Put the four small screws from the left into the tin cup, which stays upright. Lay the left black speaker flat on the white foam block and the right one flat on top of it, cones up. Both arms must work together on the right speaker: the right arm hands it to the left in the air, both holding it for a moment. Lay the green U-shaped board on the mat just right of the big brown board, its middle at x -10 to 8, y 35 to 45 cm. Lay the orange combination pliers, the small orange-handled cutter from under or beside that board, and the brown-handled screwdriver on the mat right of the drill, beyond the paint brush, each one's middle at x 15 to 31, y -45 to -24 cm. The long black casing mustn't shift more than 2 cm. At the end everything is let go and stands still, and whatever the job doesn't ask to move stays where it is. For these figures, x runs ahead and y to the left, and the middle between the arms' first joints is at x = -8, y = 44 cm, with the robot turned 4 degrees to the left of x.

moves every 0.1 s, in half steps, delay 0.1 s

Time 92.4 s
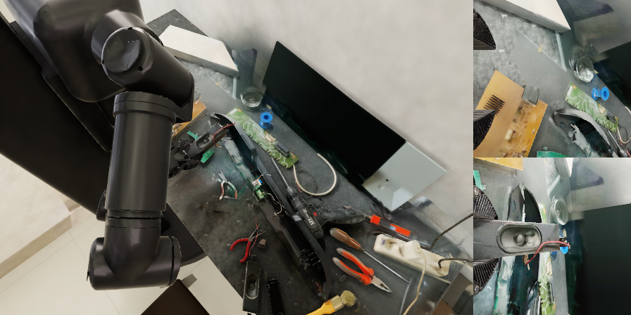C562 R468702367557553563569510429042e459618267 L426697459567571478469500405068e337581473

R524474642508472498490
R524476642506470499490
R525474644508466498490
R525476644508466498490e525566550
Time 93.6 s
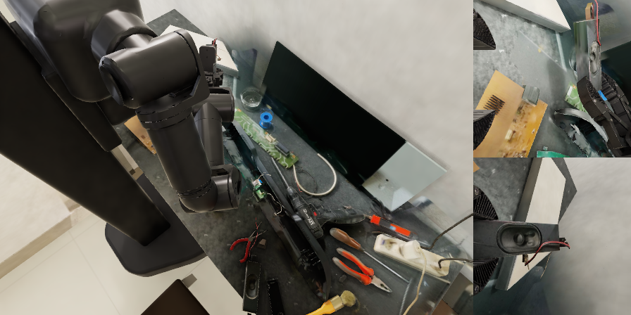C562 R475700450495551586600506502042e484653311 L426697459567571478469500405068e337581473

R526520634493458492490
R527528628492458491490
R526534615488462488490
R522538603488466488490
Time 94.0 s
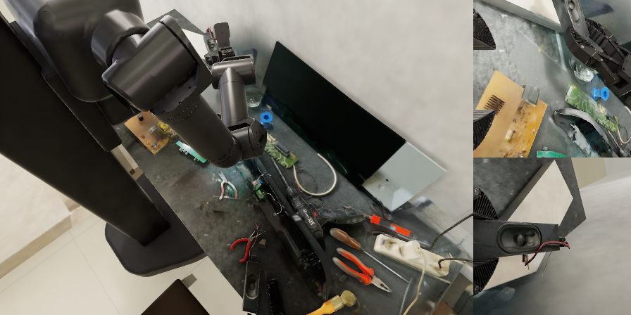C562 R478706474471557577595504532042e497652341 L426697459567571478469500405068e337581473

R516546579491474489490
R515558556492482491490
R509562527494490494490
R505554513496496498490
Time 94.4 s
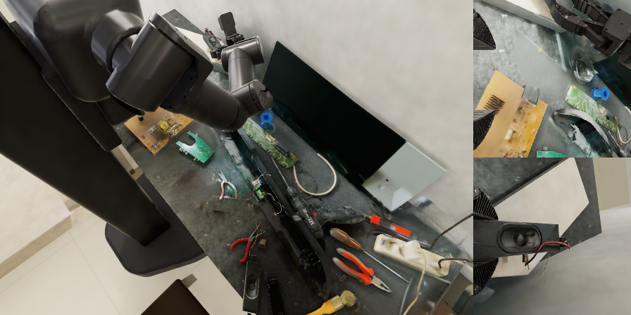C562 R480716489462563568588501548042e499646364 L426697459567571478469500405068e337581473

R504538502
R501520502
R501506502e509492507
Re511492503
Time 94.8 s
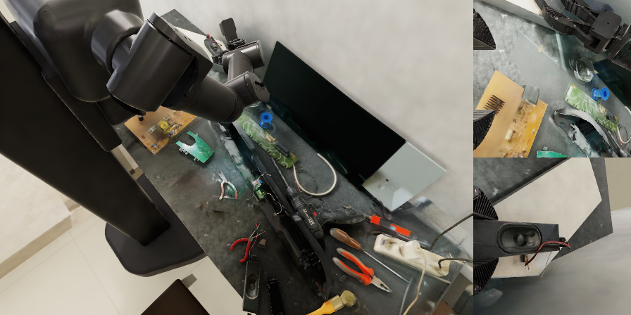C562 R481723489462564567587501549042e496644370 L426697459567571478469500405068e337581473

hold
hold
hold
hold
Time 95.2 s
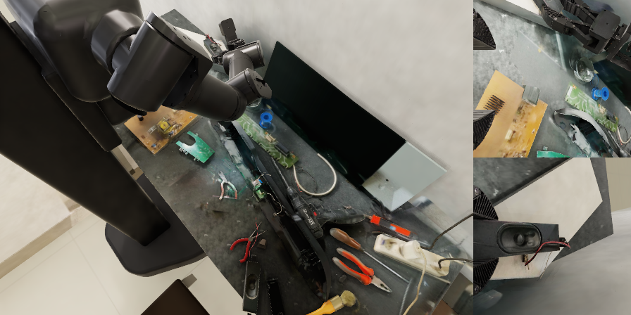C562 R481723489462564566587501549042e498643370 L426697459567571478469500405068e337581473

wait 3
R501498502500500500521
R501498502500500500521
R500500500500500500519
R497502499500500500508
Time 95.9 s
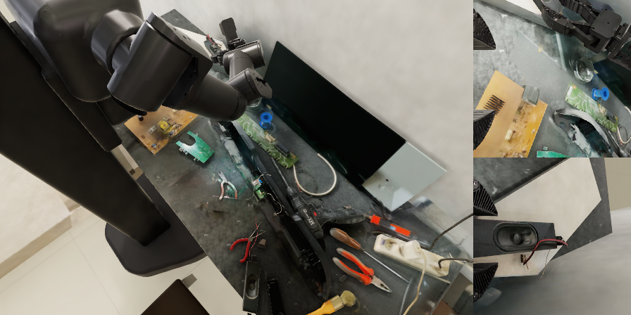C562 R481723490462564567587501549056e498643370 L426697459567571478469500405068e337581473

hold
hold
hold
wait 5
R505486492
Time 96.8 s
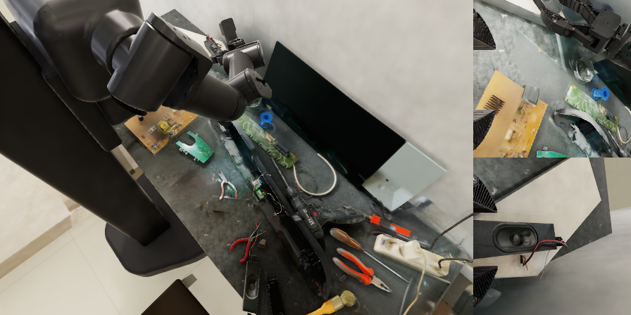C562 R481723490462564567587501549061e498643369 L426697459567571478469500405068e337581473

R508472486
R511448463504500502513
R510434443507498503513
R511438412507498503510
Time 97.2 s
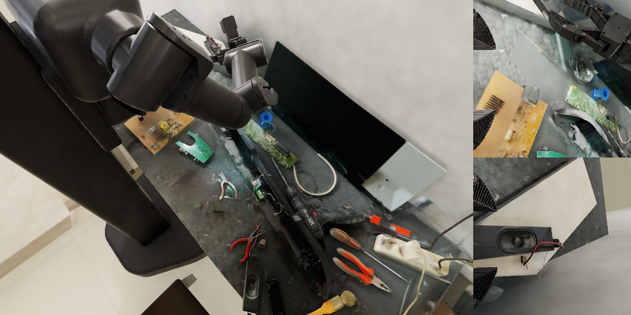C562 R482716484462564567587501549067e503644361 L426697459567571478469500405068e337581473

R507442394508500502500
R501456376
R495464370503502501500
R494470369
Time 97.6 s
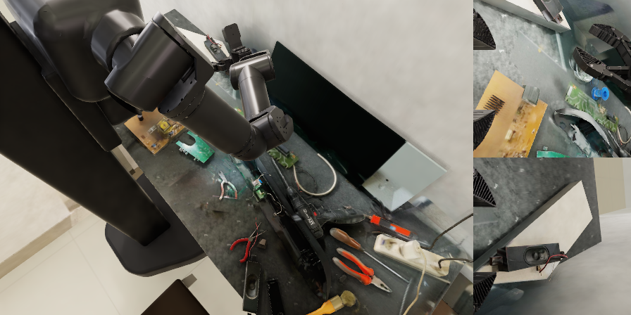C562 R484706463462561570587499549073e511644336 L426697459567571478469500405068e337581473

R492474365501504502500
R494480364498506501500
R491484363496506500500
R492488365493508500500
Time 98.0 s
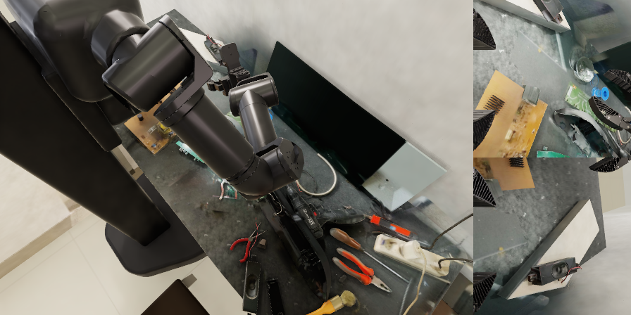C562 R484702436464561571589499545073e514636310 L426697459567571478469500405068e337581473

R491490363492508498500
R488494363489506497500
R487500361486506496500
R492504361485508495500
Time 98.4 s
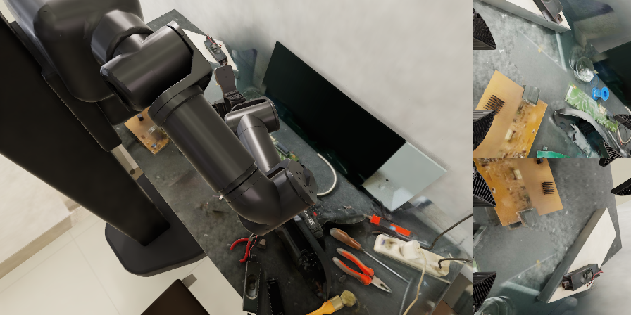C562 R483700409470566569592500540073e516619290 L426697459567571478469500405068e337581473

R494508360483510494500
R495516359479510496500
R499520361479512496500
R510532364477514497500
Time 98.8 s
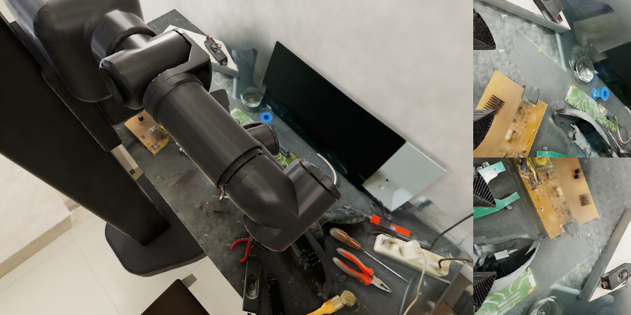C562 R484702382479575563595499532073e518597282 L426697459567571478469500405068e337581473

R514540366478516499500
R526554371477516497500
R527564373477516497500
R531564391480516498500
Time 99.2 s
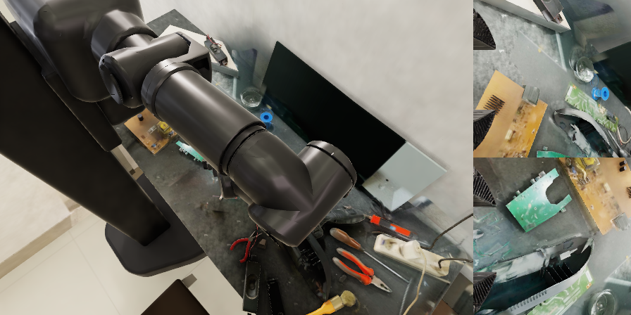C562 R488711357488583554598500521073e519586281 L426697459567571478469500405068e337581473

R528564402483516499500e501512502
R521548434489510497500
R510534454492506498500
R506516483
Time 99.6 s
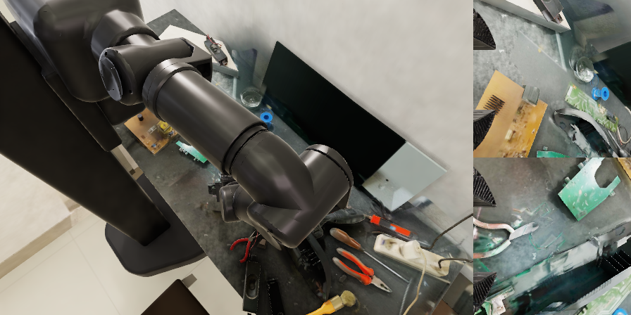C562 R493722340494589546599500513073e518587281 L426697459567571478469500405068e337581473

R503506493
hold
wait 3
R499510503
R500518504
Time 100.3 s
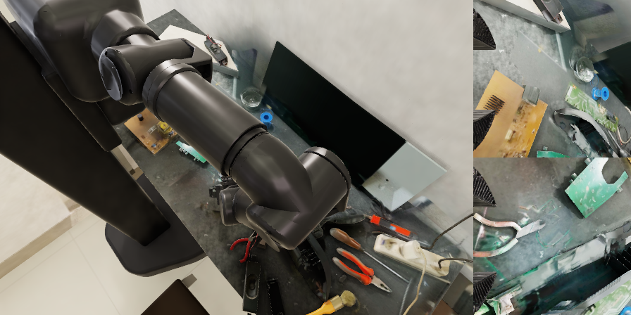C562 R493724338495589545599500512073e518589280 L426697459567571478469500405068e337581473

R502534511
R504548514
R502548515
R505544516
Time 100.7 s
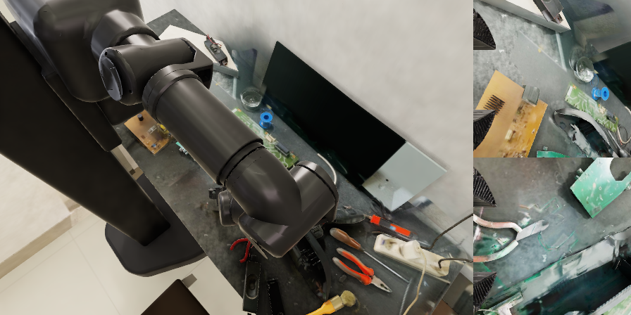C562 R493731340494589545599501511073e515596279 L426697459567571478469500405068e337581473

R505532513
R505520509
R505508504500500500493
R505502504500500500493
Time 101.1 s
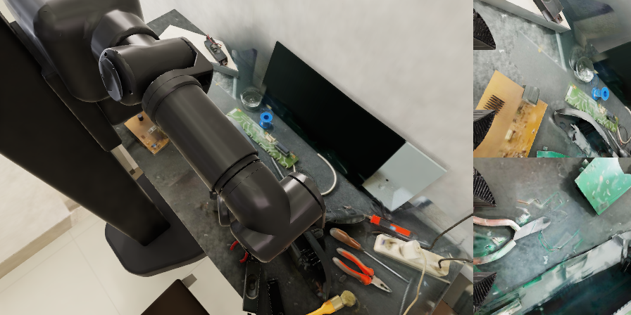C562 R492737341494589545599501511073e513602278 L426697459567571478469500405068e337581473

R505500504500500500486
R504500502500500500486
R504500502502500499486
R504500502502500499486
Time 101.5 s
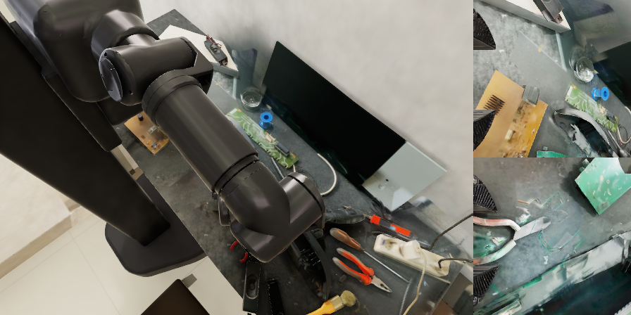C562 R493737342494589545599501511059e513602278 L426697459567571478469500405068e337581473

R501500502499500498486
R501500502499500498493
R501500502500500500493
R501500502500500500493
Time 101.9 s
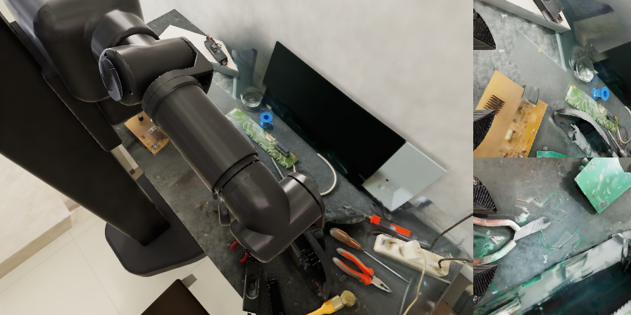C562 R493737342494589545599501511058e513602278 L426697459567571478469500405068e337581473

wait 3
R504476491502506499490
R507454480502510499490
R510436450504516500490
R515426431504522500490
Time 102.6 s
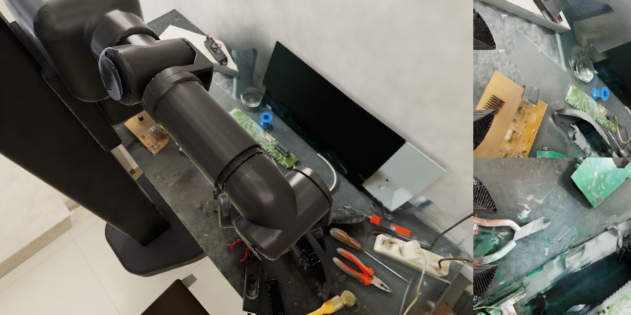C562 R495731339498588547600499505058e515596279 L426697459567571478469500405068e337581473

R523434398502530499490
R529440388503534501490
R536450369500540500490
R544452367498544497490
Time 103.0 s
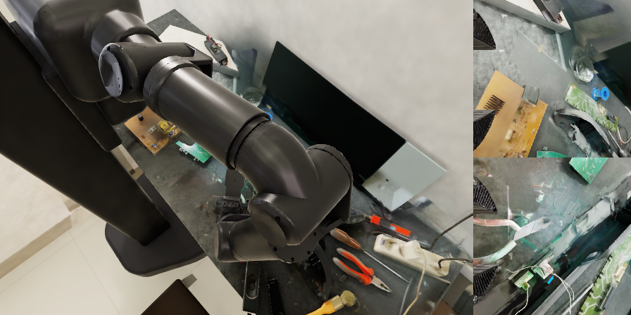C562 R501717322511586550598499481058e519583281 L426697459567571478469500405068e337581473

R548456369496544498490
R556458374495544499490
R566464380492544495490
R572468385491542493490
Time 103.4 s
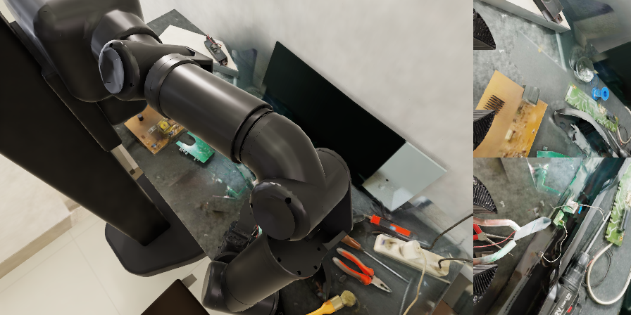C562 R514708297529586542586496450058e519580281 L426697459567571478469500405068e337581473

R580472392490540492490
R588476397488538488490
R592482404487536487490
R597484408489534486490
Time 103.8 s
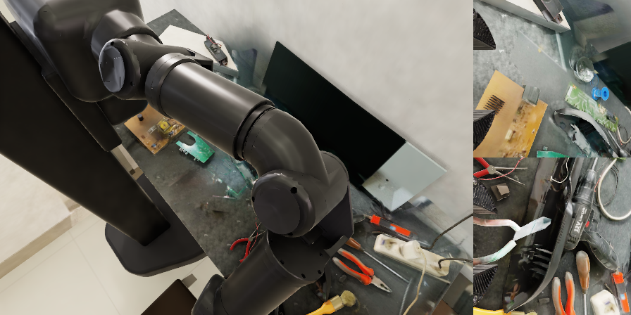C562 R531703274545586524567485427058e519579281 L426697459567571478469500405068e337581473

R602486414491534485490e511496510
R606488416492536486490e511496510
R605498426495540487490
R611504432498544485490
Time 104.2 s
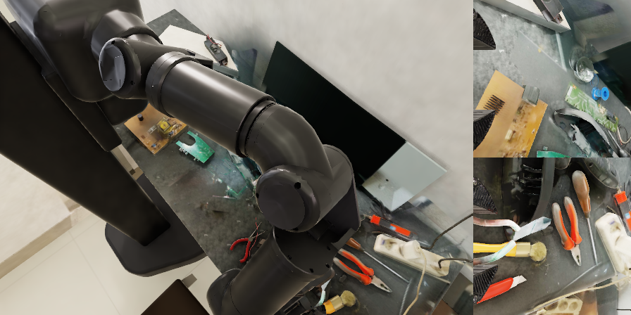C562 R551702254557582503542474413058e520578282 L426697459567571478469500405068e337581473

R614520453505548485490
R613530468511552487490
R606542498517552490490
R599550514520552490490
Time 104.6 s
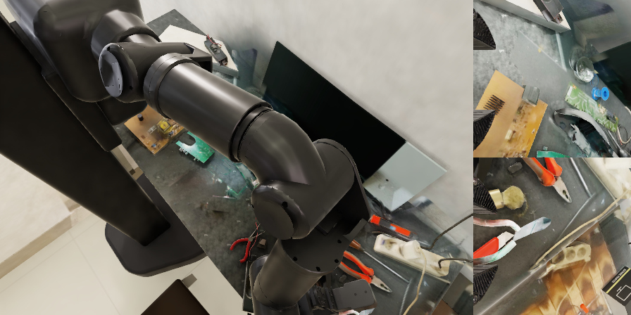C562 R571707242560578482504475403058e519581281 L426697459567571478469500405068e337581473

R580556541525550495490
R567558558528548497490
R559558560530540499490
R554558552525532499490
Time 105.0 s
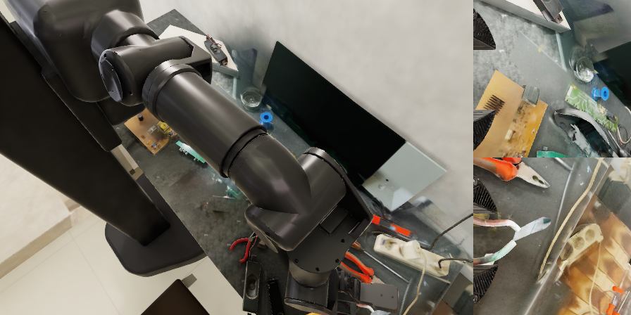C562 R584720249552582475469491405058e517590280 L426697459567571478469500405068e337581473

R555554523515520498490
R562552503508510498490
R555540483502506496490
R550528482501504495490
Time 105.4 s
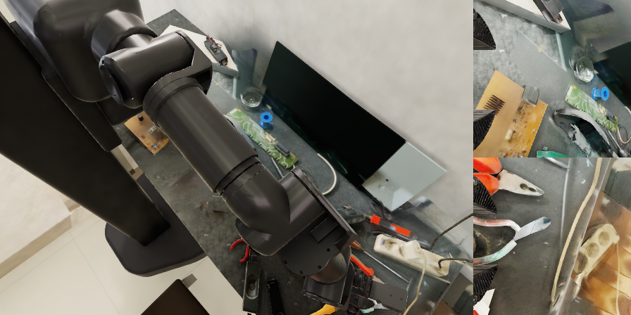C562 R593732253548585477458499409058e515606282 L426697459567571478469500405068e337581473

R533516490
R524506493
R514500496
R506500499
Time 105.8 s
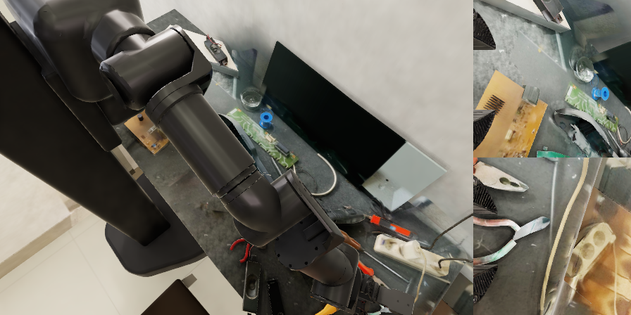C562 R598736251549584477457501410058e514617286 L426697459567571478469500405068e337581473

hold
hold
hold
R500498500498500501514
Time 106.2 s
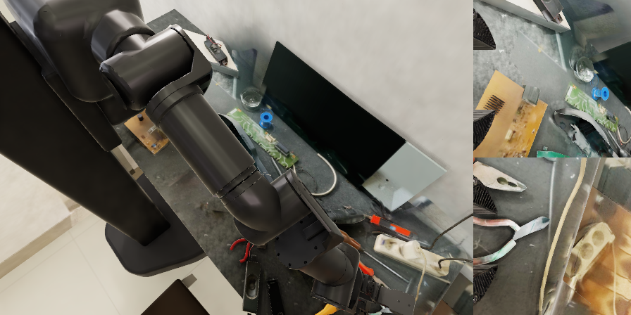C562 R599736251549584477456501410058e514617287 L426697459567571478469500405068e337581473

R500498500498500501510
R501498502500498500508
hold
hold
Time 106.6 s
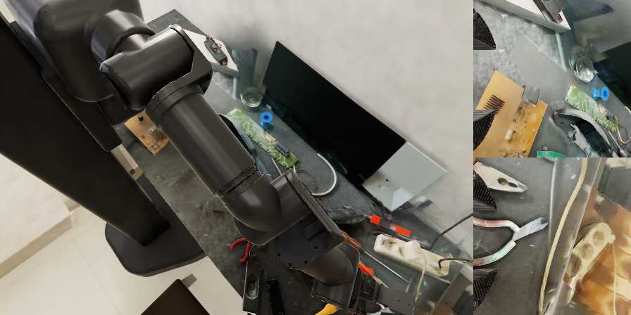C562 R599736251549584477457500410067e514617286 L426697459567571478469500405068e337581473

hold
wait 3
R494476501492502502500
R487454505484504505500
R482436517481504507500
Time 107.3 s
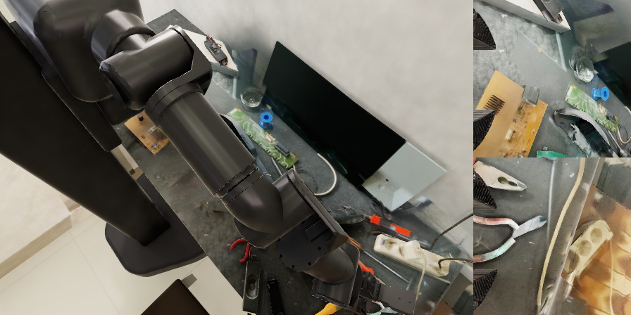C562 R598732251548583472456496410067e515612285 L426697459567571478469500405068e337581473

R474432527477504509500
R470428536472504507500
R466428541468506505500
R452422549468508501500
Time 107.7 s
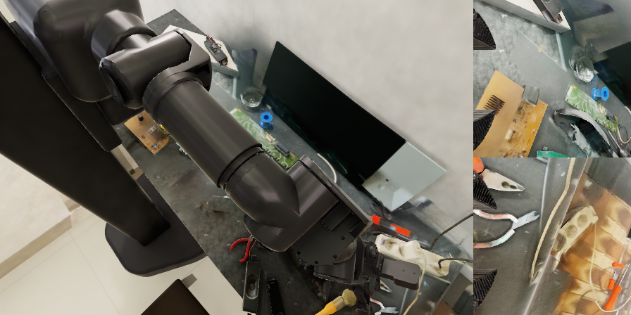C562 R593717254542578453452475416067e518596281 L426697459567571478469500405068e337581473

R445412552469510495500
R427408550476510491500
R414408544484512489500
R404410534494514485500
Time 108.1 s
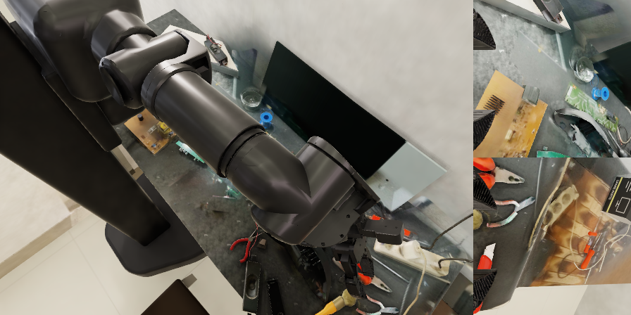C562 R581698262542563435443462427067e520584282 L426697459567571478469500405068e337581473

R398414528501516483500
R387424521512522486500
R381434519521526485500e494434510
R380448518529534485500e482446497
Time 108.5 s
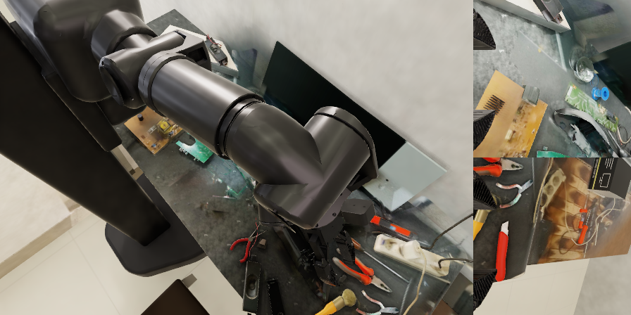C562 R561681268540561432429474435067e519571283 L426697459567571478469500405068e337581473

R377464520533538490500
R390486523536540490500
R400504524536542490500
R416530527535538493500
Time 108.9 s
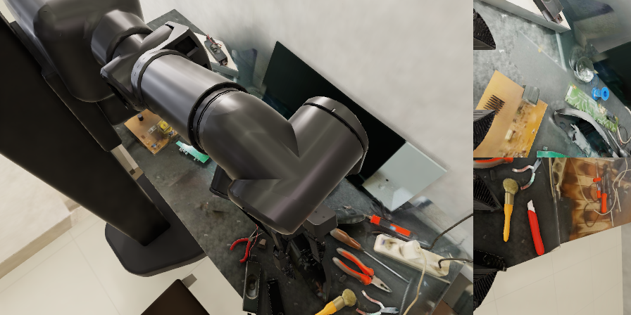C562 R537675270527573437412493453067e511564278 L426697459567571478469500405068e337581473

R427548529535536493500
R440568533534532494500e427566443
R447582536531530498500e431580450
R450602537529528502500
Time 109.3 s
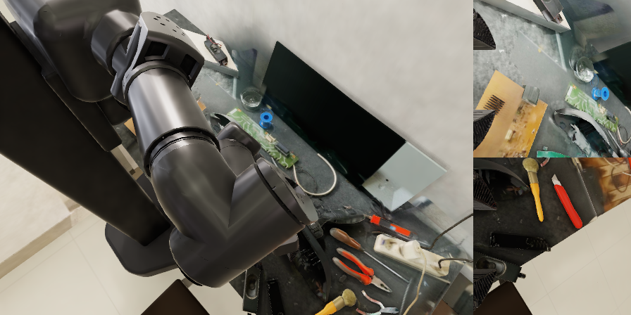C562 R523685275517585450403504475067e498573268 L426697459567571478469500405068e337581473

R455612538528526504500
R466612537525522506500
R469608530520522509500
R478578522514516508500
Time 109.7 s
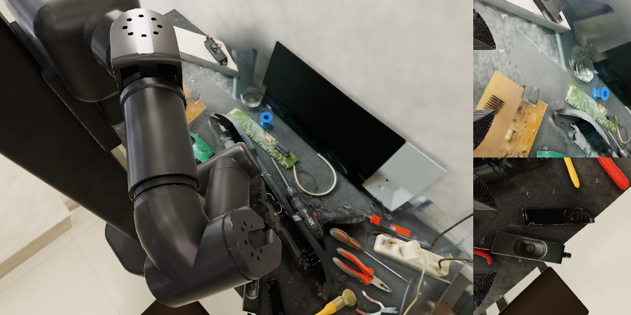C562 R513707282506593464400503493067e488589263 L426697459567571478469500405068e337581473

R488552514510510506500
R494526506504506502500
R497508499e490514499
hold
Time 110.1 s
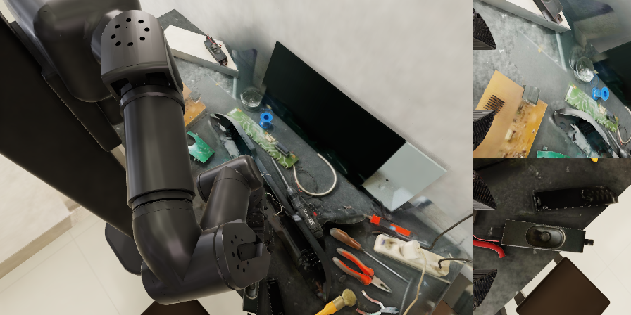C562 R511716284501595469400500499067e485597263 L426697459567571478469500405068e337581473

hold
hold
hold
R504510491500502500500
R506518483500506500500
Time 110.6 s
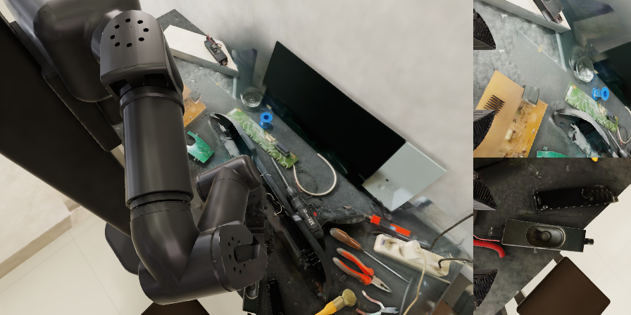C562 R511716284500595469400500500067e484598262 L426697459567571478469500405068e337581473

R509534469500512500500
R514546461500516500500e466540502
R513554462500514500500e464552505
R504562472500512500500
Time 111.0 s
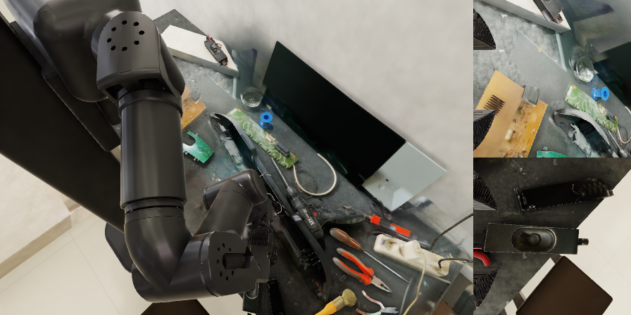C562 R513724278498595469400500507067e481602263 L426697459567571478469500405068e337581473

R503556482500506500500
R501550490
R499536494e473540509
R498524497e464536510
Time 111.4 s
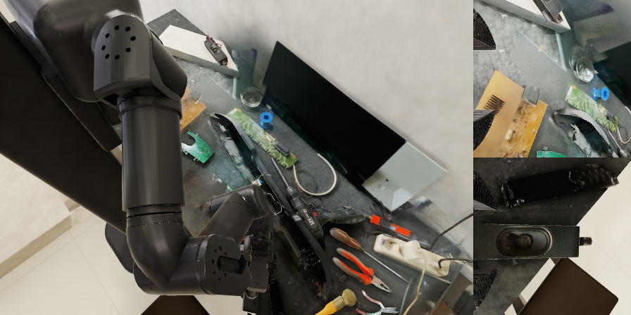C562 R514734274497595469401500511067e478610264 L426697459567571478469500405068e337581473

R496514500500502500460
R501504502500500500460
R502500499500500500460
R502500499500500500460
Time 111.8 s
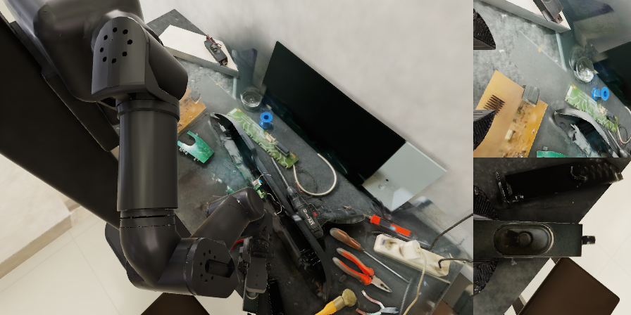C562 R513736274497595469401500511042e474614265 L426697459567571478469500405068e337581473

R502500499500500500460
R502500499500500500460
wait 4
R502484503501494497490
R504468507501488497490
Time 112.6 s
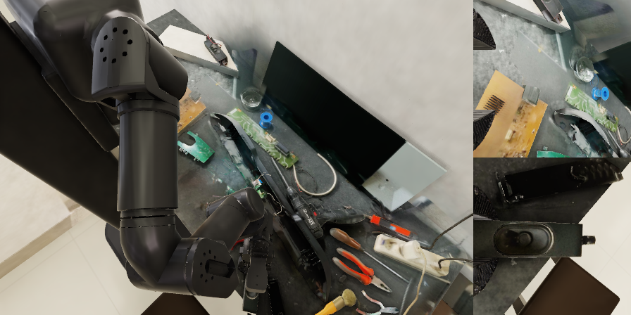C562 R513736274497595470401500511042e474613265 L426697459567571478469500405068e337581473

R508440525501472495490
R512420540502460492490e491430477
R510416557504450491490e498422480
R506422561506446490490
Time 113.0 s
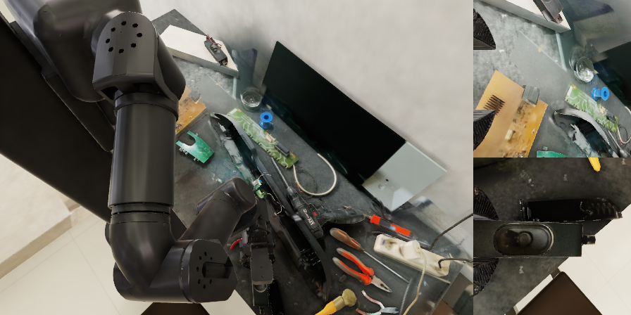C562 R517724280509595471401506488042e474603262 L426697459567571478469500405068e337581473

R508432565505442488490
R506442561503444489490
R504452565504444491490
R506456569504442491490
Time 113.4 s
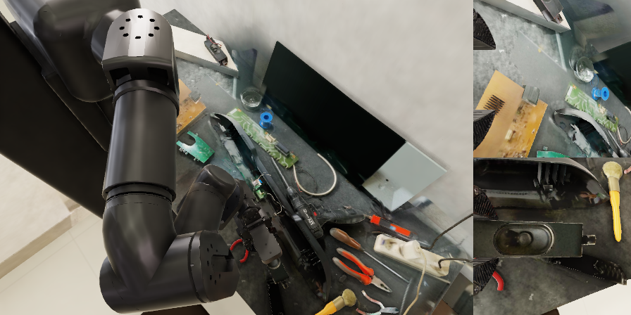C562 R520710293528594482415516450042e477588260 L426697459567571478469500405068e337581473

R503462572504442491490
R501466576505444492490
R498474578506444494490
R499476580507442491490
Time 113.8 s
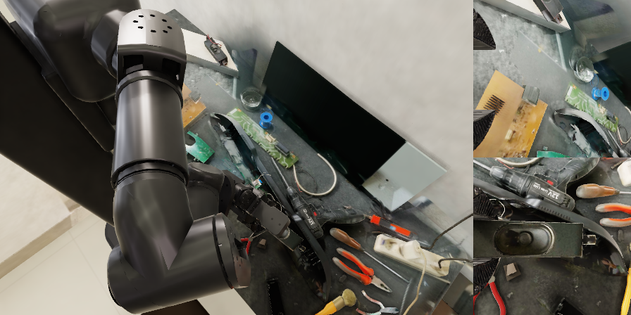C562 R522703309539592499443523421042e483579261 L426697459567571478469500405068e337581473

R496482579505442492490
R493486579504444495490e542480517
R493490579504442495490e545486517
R492492577503442493490
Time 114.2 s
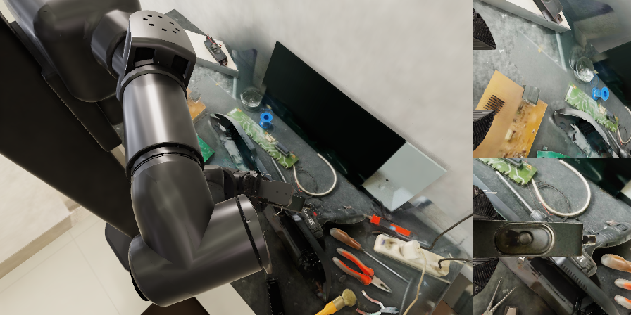C562 R521700325539590520482529406042e490575264 L426697459567571478469500405068e337581473

R490496573502442492490
R488496574502442492490
R487496575503442493490
R489496579505442492490
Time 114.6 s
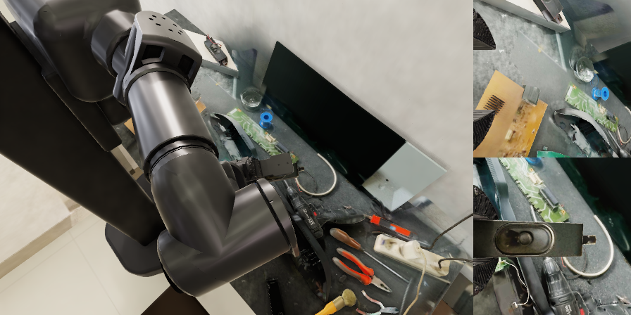C562 R518699341531588537524530408042e497575266 L426697459567571478469500405068e337581473

R488494582506442490490
R483494582506442490490
R482492583506444490490e545520525
R483490585506444490490e547522528
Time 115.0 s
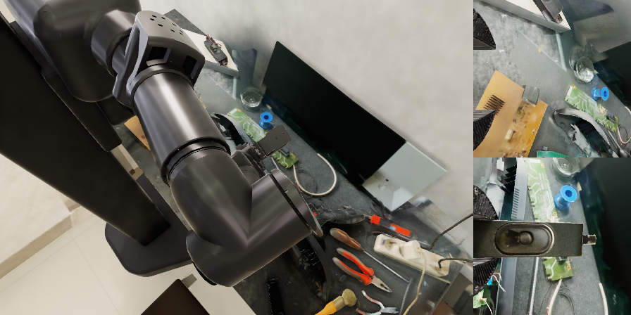C562 R514699356518585550561530427042e503578270 L426697459567571478469500405068e337581473

R478490585506442490490
R479490587507442489490
R481490590509442488490 L515500498500506500500
R480490591508442486490 L531498493501512502500
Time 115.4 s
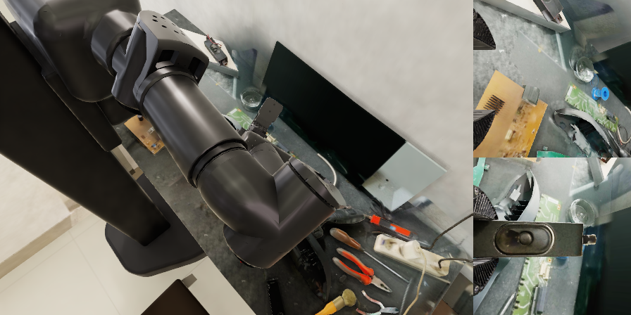C562 R508698372501582557587527459042e512584276 L426698459566571478468500405068e337581473

R476492593508444486490 L567490488504524502500
R474492597508444486490 L595482481506532506500
R471492601508442486490 L622466479509540507500
R469492604508442486490 L628456477510544508500
